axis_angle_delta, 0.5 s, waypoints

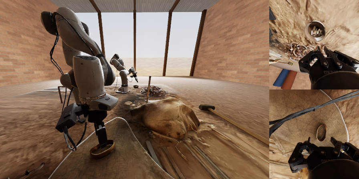R 395 -600 119, 1 1 -100, -80 60 0, 87. L 115 767 134, 44 -13 -89, -4 99 -16, 24. Camera 628 -797 426, -33 90 -27, 94 35 0

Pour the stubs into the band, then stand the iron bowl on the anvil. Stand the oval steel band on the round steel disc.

right position: 0.1 -0.3 -0.7; rotation: -0.37 0.43 0.82 1.1
left position: -1.2 0.6 -1.2; rotation: -0.26 0.94 -0.20 0.5; gripper: 2.4
